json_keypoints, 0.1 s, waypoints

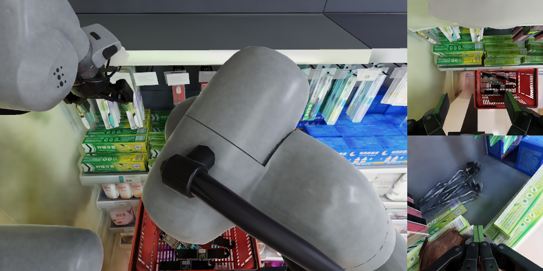R 478 -230 110, 67 -37 -64, -61 -77 -20, 1. L 345 211 377, 46 0 -89, 1 -100 0, 88. Camera -151 0 733, 73 -5 -68, -5 -100 1
{"right": {"points": [397.1, -184.7, 186.4, 483.9, -221.7, 111.7, 471.4, -237.4, 107.6]}, "left": {"points": [290.3, 211.1, 484.0, 345.7, 157.6, 377.4, 345.0, 265.2, 377.4]}}

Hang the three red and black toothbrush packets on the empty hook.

{"right": {"points": [396.3, -185.4, 185.5, 482.8, -222.7, 110.5, 470.6, -238.0, 106.7]}}
